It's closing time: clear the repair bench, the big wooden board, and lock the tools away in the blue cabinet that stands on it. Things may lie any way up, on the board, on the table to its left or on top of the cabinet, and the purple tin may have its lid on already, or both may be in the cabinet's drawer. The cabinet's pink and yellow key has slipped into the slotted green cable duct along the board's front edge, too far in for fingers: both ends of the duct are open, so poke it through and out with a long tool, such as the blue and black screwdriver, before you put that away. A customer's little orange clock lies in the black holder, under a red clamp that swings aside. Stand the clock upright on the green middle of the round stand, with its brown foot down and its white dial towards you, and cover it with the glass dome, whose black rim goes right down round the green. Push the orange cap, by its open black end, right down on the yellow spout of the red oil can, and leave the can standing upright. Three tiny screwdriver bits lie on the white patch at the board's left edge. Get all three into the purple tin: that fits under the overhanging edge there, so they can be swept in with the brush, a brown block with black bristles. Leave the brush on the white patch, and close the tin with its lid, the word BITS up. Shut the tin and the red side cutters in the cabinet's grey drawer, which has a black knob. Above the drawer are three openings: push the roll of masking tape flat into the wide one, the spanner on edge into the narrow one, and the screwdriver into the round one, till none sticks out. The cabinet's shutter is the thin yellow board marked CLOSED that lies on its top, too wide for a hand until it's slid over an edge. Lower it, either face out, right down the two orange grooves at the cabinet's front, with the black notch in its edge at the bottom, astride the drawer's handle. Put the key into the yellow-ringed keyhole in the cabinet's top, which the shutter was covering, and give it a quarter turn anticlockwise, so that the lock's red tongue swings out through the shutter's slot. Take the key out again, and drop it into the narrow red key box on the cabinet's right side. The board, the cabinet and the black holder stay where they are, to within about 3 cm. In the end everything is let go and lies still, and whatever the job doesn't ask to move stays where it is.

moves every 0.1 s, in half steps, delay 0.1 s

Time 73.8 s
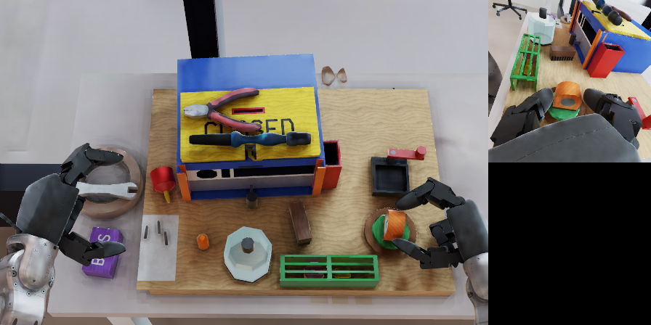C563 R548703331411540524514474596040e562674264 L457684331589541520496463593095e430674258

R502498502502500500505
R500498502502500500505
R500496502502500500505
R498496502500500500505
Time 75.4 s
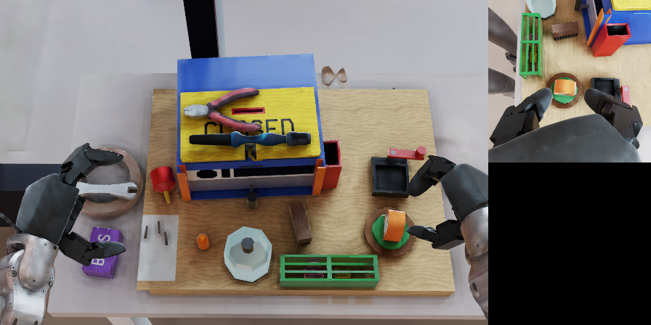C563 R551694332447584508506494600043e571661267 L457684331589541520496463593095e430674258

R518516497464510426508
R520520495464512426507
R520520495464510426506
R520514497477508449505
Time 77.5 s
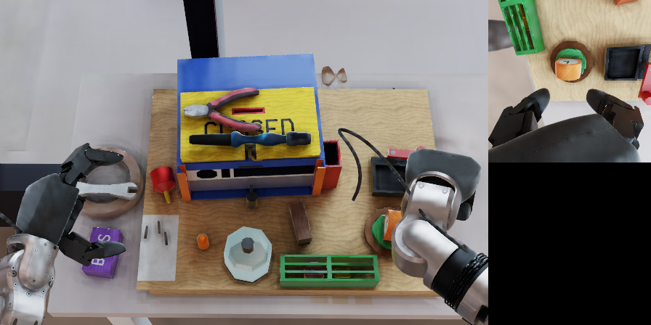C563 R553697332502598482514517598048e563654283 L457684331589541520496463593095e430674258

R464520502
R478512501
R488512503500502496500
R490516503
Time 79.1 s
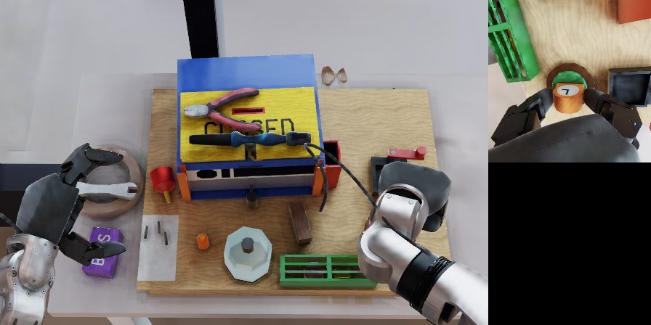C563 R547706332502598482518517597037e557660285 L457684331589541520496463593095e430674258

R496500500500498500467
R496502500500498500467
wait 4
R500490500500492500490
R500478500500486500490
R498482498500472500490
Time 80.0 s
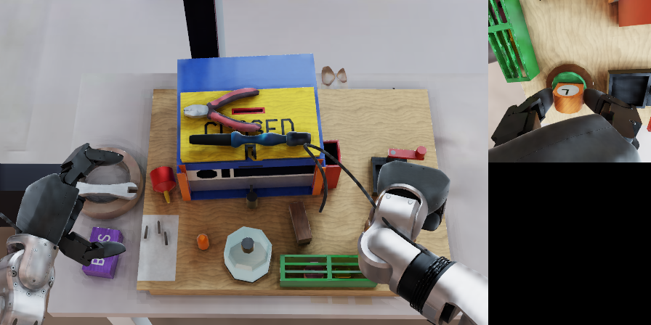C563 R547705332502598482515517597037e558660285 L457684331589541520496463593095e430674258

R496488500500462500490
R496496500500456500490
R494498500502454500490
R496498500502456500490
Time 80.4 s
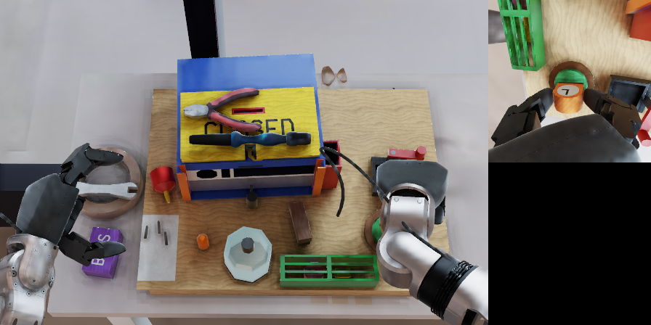C563 R547703332506598483493517598037e562657283 L457684331589541520496463593095e430674258

R494498500500454500490
R496496502500454500490
R496498500500454500490
R500498500502456500490
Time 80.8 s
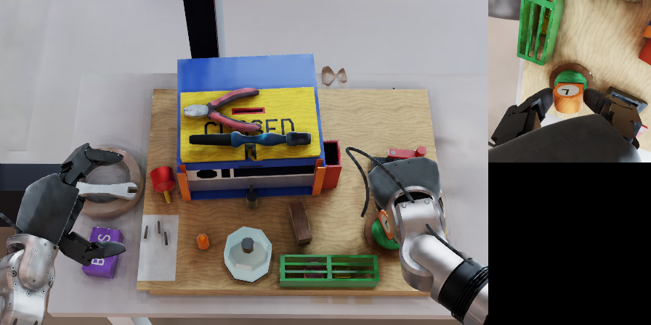C563 R546703332511598486463517591037e566655280 L457684331589541520496463593095e430674258

R502496500502458500490
R504496502500458500490
R502498502500456500490
R502496504502456502490
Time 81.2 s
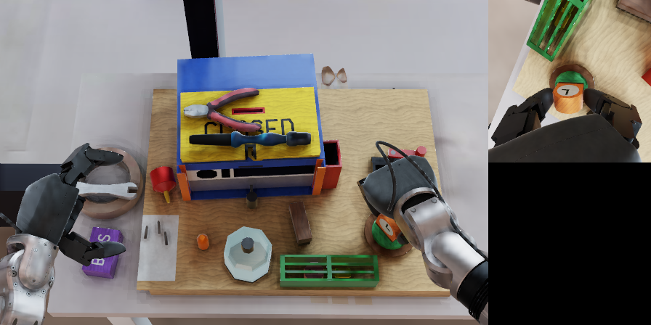C563 R545703331514598489443517580037e568653279 L457684331589541520496463593095e430674258

R504494502502458502490
R504494502500458500490
R504494502500458500490
R504496500500458500490
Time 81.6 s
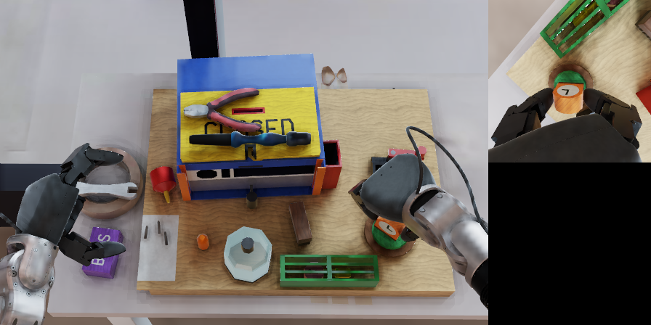C563 R545703331516598494423517562037e568651280 L457684331589541520496463593095e430674258

R502496500500458502490
R502496500500458502490
R502496500500458502490
R506498498500460500490
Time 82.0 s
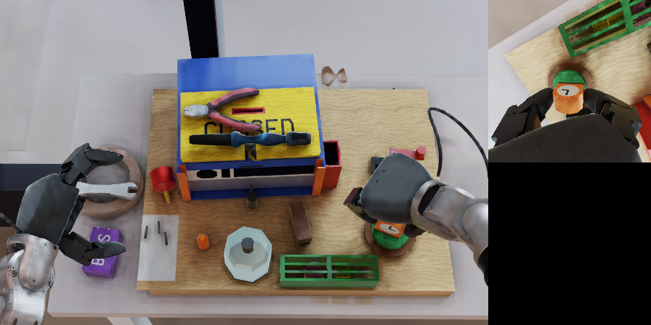C563 R545703331518598499409517538037e565649283 L457684331589541520496463593095e430674258

R506496500500460500490
R506496500500460500490
R506498498498460500490
R512500497498476500490
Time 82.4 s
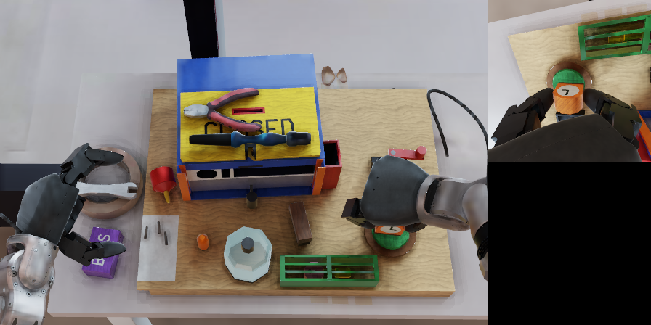C563 R544703331517598504402517512037e561648287 L457684331589541520496463593095e430674258

R512498499500492500490
R508496502
R502494504
R502494506
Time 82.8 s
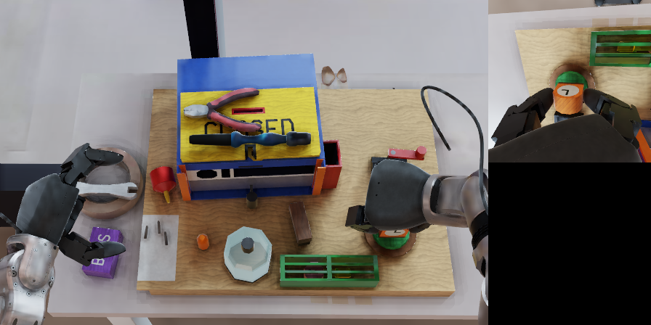C563 R545703330518598504402518503037e559648289 L457684331589541520496463593095e430674258

R502494506
R502494504
R500496504
R496496504
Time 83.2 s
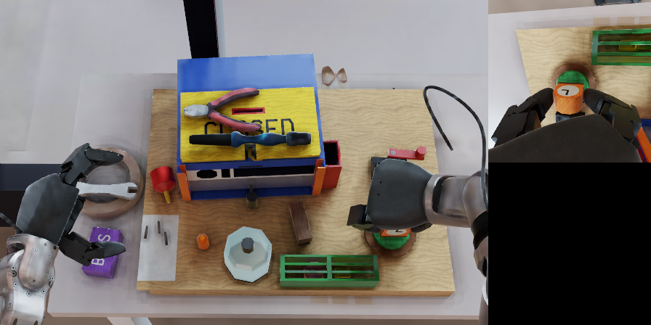C563 R546703331518598505402517504037e559648289 L457684331589541520496463593095e430674258

R496498502
hold
hold
hold
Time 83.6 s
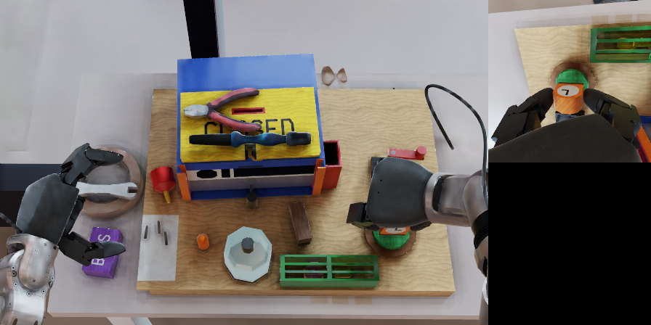C563 R546703331517598505402517505037e559648289 L457684331589541520496463593095e430674258

hold
R500506500500502496490
R500512500502504492490
R500512500502504492490
R498512498
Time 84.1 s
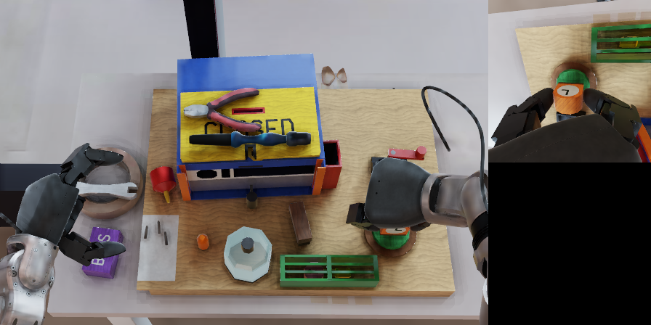C563 R546704331520598505402520506037e560648288 L457684331589541520496463593095e430674258

R500514500
R500512498
R502508498
R506506498
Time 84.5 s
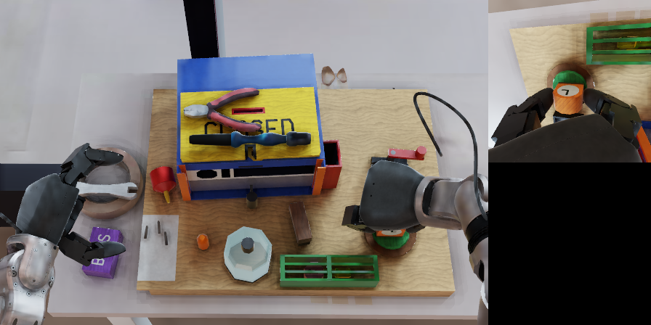C563 R545705331521598505402521507037e559649288 L457684331589541520496463593095e430674258

R506504498
R506504498
R504504498
R504504498
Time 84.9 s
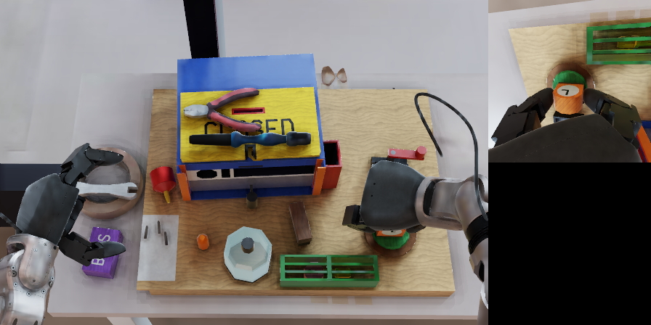C563 R545705331520598506402520507037e559649288 L457684331589541520496463593095e430674258

R504504498
R502502498
R500500500500500500490
hold
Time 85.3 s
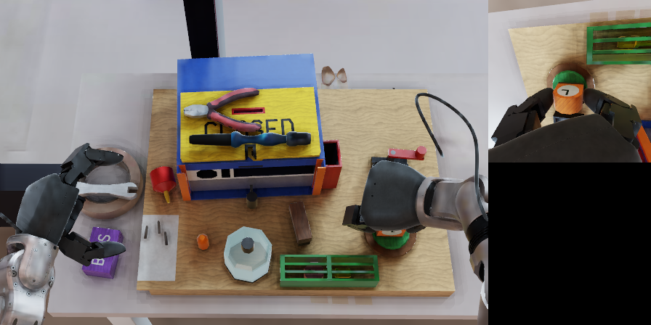C563 R545705331520598506402520507037e559649288 L457684331589541520496463593095e430674258

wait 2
R500500500500500500517
R500500500500500500517
R500500500500500500513
R498498502500500502509
R498496502500500502507
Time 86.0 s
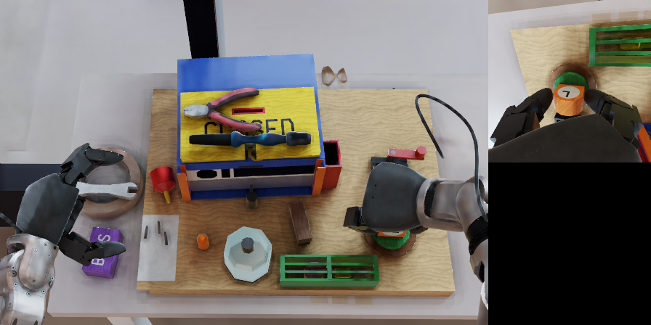C563 R546706331521598505402521507042e559649288 L457684331589541520496463593095e430674258

R496496502500500502506
R496496502502498500506
R496496502502500500505
R498498502502500500505
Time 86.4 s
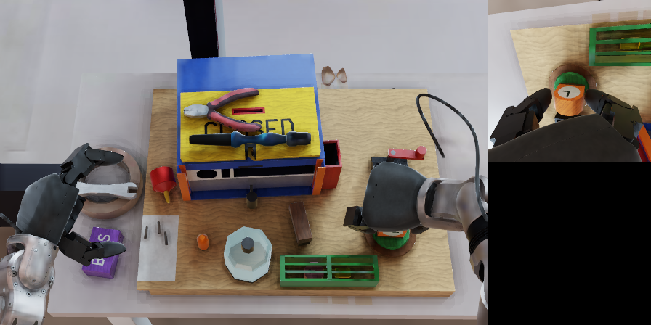C563 R546706331521598505402521507043e559649288 L457684331589541520496463593095e430674258

R500498502500500502505
R498498502500500502505
R500500500500500500505
R498482496500500500505
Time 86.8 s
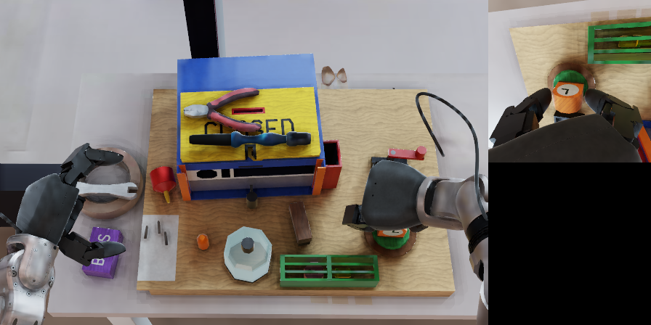C563 R545705331521598506402520507044e560648288 L457684331589541520496463593095e430674258

R496462496500500500505
R482440495
R470430494
R443442487498494506500
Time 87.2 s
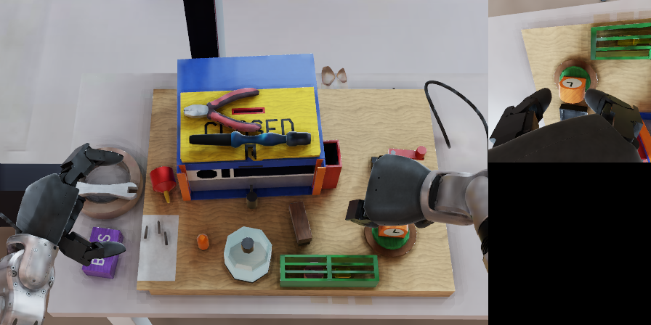C563 R545699331523597506403522508044e562646287 L457684331589541520496463593095e430674258

R423460485498492506500
R413470483500490508500
R437476490500494508500
R435480490501486510496
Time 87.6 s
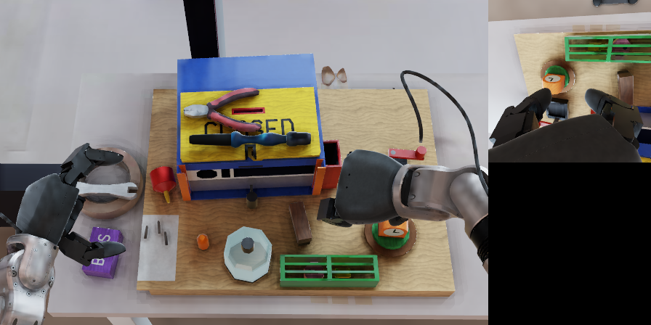C563 R533692328520598506402520503044e563643286 L457684331589541520496463593095e430674258

R429482488501480512500
R413482485503474516500
R437486490503482512500
R435488490503480512493
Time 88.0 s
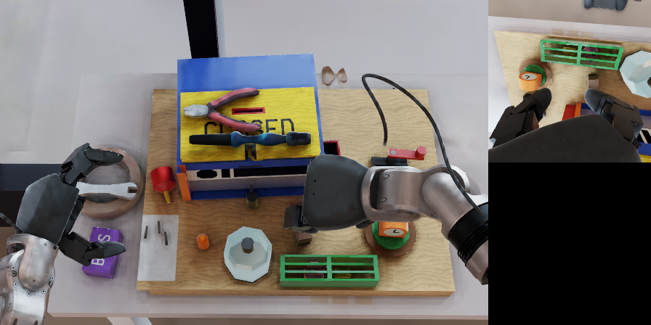C563 R523690326514599508401515492044e561644288 L457684331589541520496463593095e430674258

R427488488501478512493
R419490487501474514494
R439490490503482512500
R451496493503484510500
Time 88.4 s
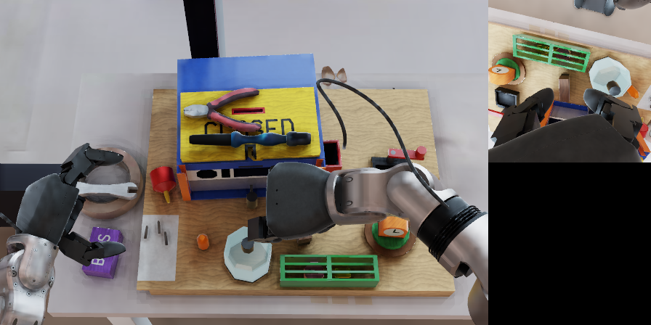C563 R511689323507599509403508479039e557645291 L457684331589541520496463593095e430674258

R456498495505486510500
R456500495502486508500
R466500498502490506500
R470500500502490506500
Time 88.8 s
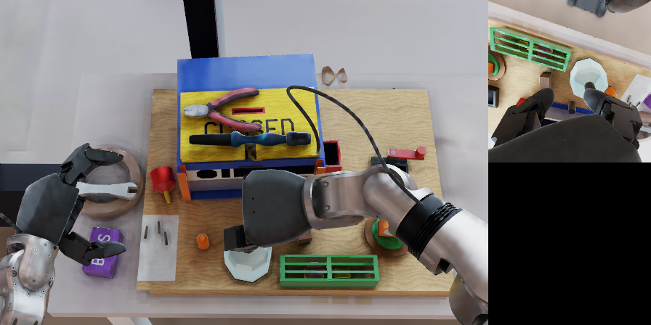C563 R503690322502600509404504471039e553647293 L457684331589541520496463593095e430674258

R476498499502492506500
R478498499502492504500
R480498497502494504500
R480500497502494504500
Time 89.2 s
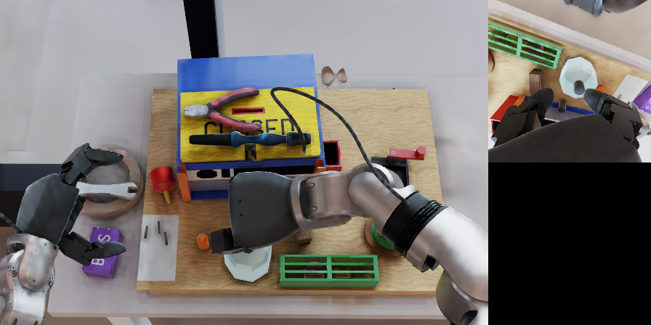C563 R499690321499600510406502467039e551648294 L457684331589541520496463593095e430674258

R480500497502494504500
R484500499500494504500
R492498500
R496498500
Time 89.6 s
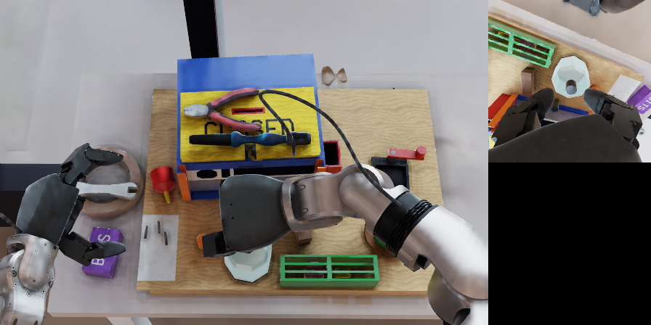C563 R497690321497599510406501465039e549648294 L457684331589541520496463593095e430674258

R496498500
R496498500
R496498500
R496498498
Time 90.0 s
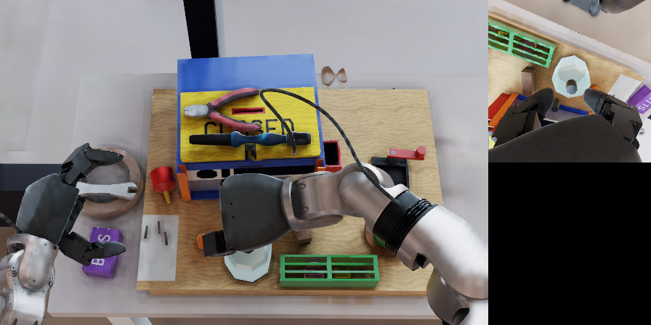C563 R497690321497599510407501464039e549648294 L457684331589541520496463593095e430674258

R496498500
R496496500
hold
hold
hold
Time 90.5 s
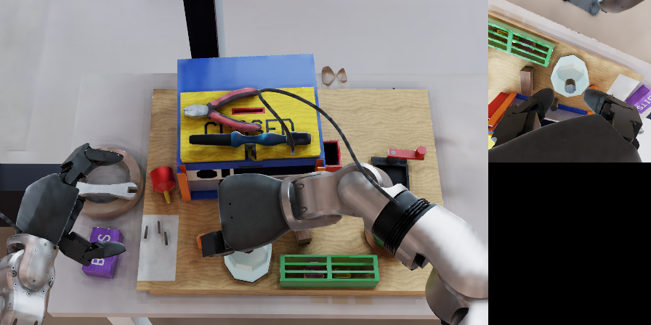C563 R496690321497599510407500464039e548648295 L457684331589541520496463593095e430674258

hold
R500510500
R500518500
R502524502
R502518502
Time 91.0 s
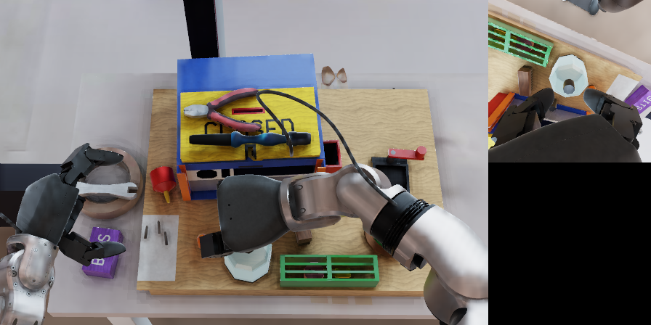C563 R496691321496599510407500463039e548649295 L457684331589541520496463593095e430674258

R504520500
R504520500500500498500
R504524500
R504524500
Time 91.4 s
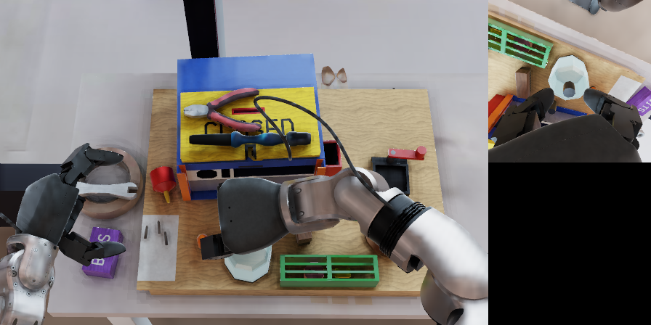C563 R496693321496599511407500463039e547650294 L457684331589541520496463593095e430674258

R504520500
R504512500
R504508498
R502508498500500500463
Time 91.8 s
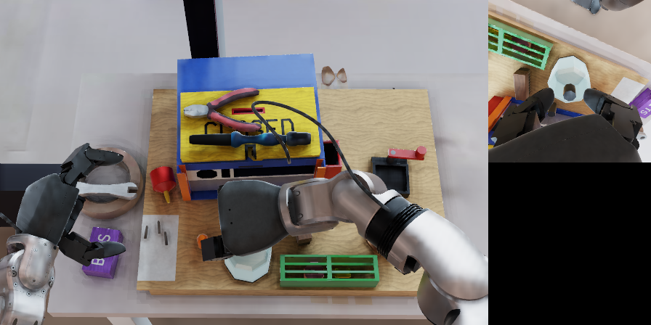C563 R496695321496599511407500463039e547651294 L457684331589541520496463593095e430674258

R502508498500500500463
R502506498500500498477
R502506498498500498488
R502506498498500498488
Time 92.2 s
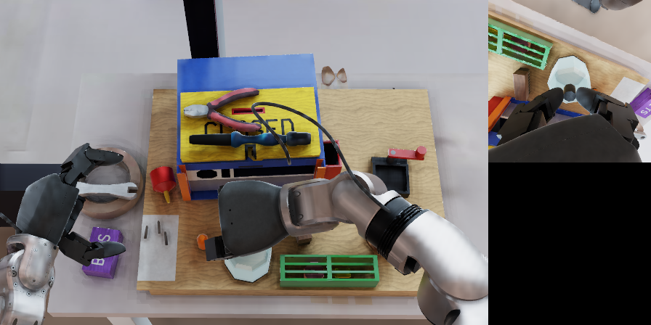C563 R496695321495599511407500463015e547651294 L457684331589541520496463593095e430674258

R502504498498500498488
R502504496
R502504496
R502504498
R502504498
R502504498
R502504496
R502504496
R502504498
R502476500
R504446500500502500490
R530422506500516502490
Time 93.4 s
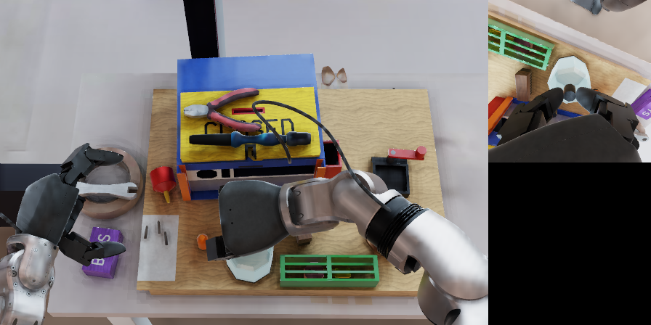C563 R497695321499599510407502464015e548650294 L457684331589541520496463593095e430674258

R547404513503528510490
R571414518502540508490
R587428521504548506490
R587440519502550508490
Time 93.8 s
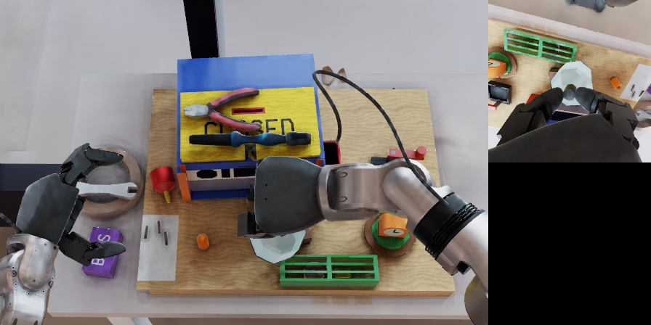C563 R509683324502599511402504482015e558644290 L457684331589541520496463593095e430674258

R594448524504552508490
R598458528504554508490
R604468530504556506490
R602484530506542506490
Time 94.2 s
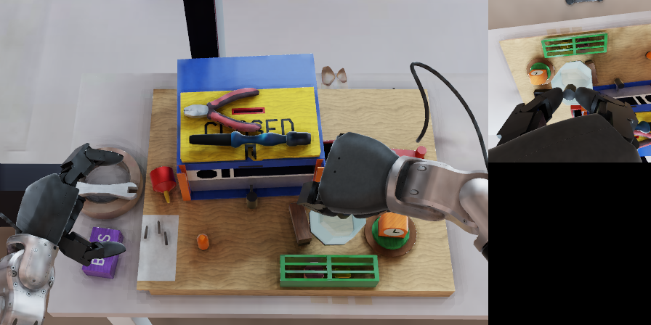C563 R528677327505599509401504515015e568641281 L457684331589541520496463593095e430674258

R602498532506526506490
R578518527506512504490
R555532521506506502490
R525522513506502502490
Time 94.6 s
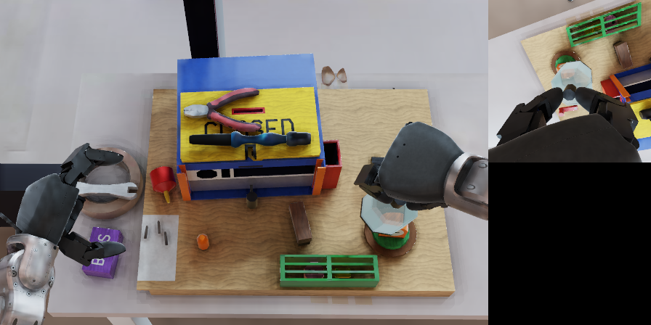C563 R544680330505600509405502530015e571641277 L457684331589541520496463593095e430674258

R513506509506502502490
R506494508
R502492506
R502492506
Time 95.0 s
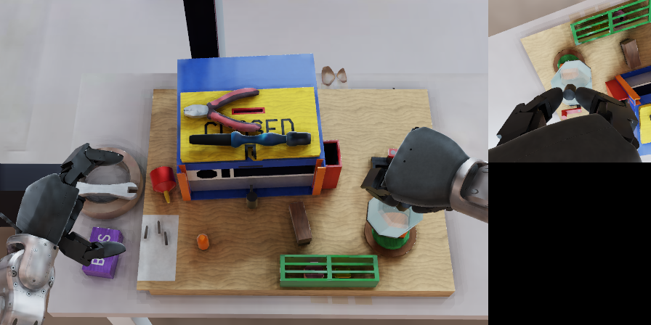C563 R546683331505599509405502530015e571642278 L457684331589541520496463593095e430674258

R502492506
R502492506
R502492506
R502496504
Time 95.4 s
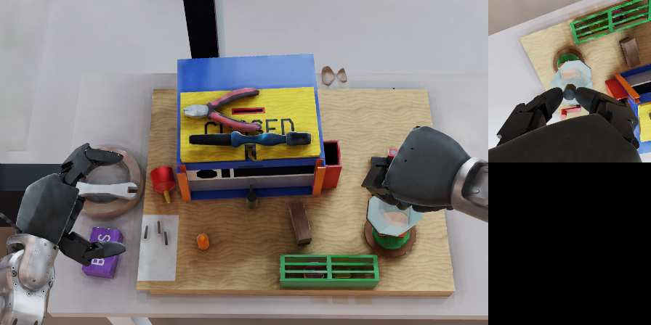C563 R546682331504599511405501530015e571642278 L457684331589541520496463593095e430674258

hold
hold
hold
hold
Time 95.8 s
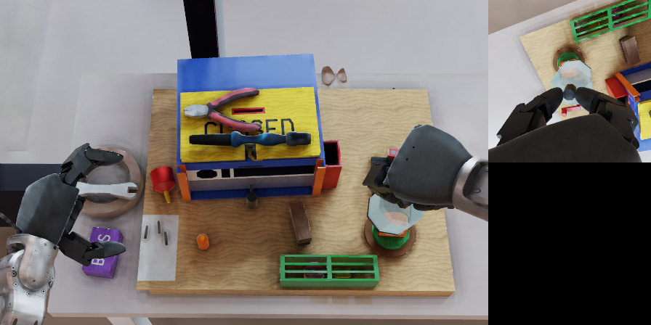C563 R546682331504599511405500530015e570642278 L457684331589541520496463593095e430674258

R500498500492500496490
R500498502485500491490
R500500500477500489490
R498504496473500490490
R500506496477500491490
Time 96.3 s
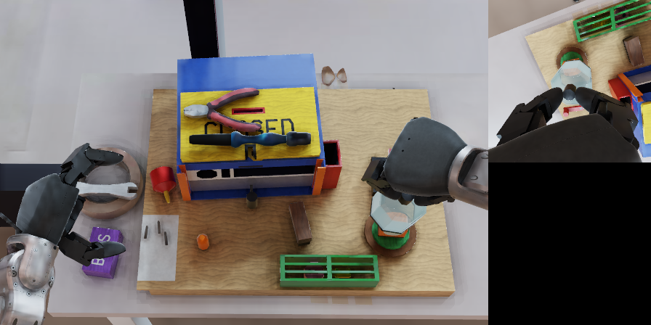C563 R546681332510599504405508530015e568641281 L457684331589541520496463593095e430674258

R500508496480500493490
R502518496488500497490
R500526496494500498490
R500530496
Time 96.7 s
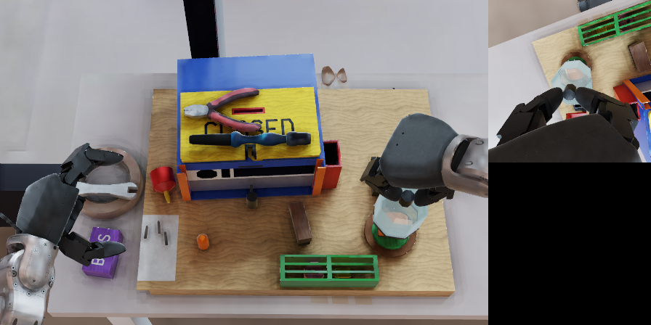C563 R546682332513599495406514530015e565642284 L457684331589541520496463593095e430674258

R498530498
R498526498
R498518498
R500518496
